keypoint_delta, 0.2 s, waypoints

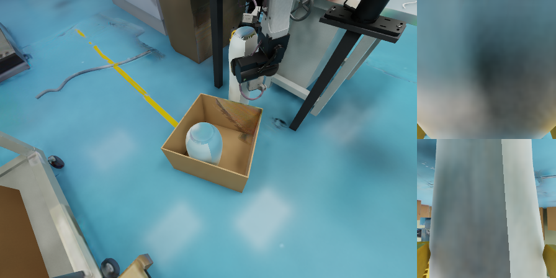R 126 464 616, -21 52 83, -97 0 -25, 94. L 129 454 709, -26 50 -83, -96 -1 29, 94. Camera 870, -6 87 50, 100 7 0

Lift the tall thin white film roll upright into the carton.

R502499506506495501505497506 L505499494493495502500494495
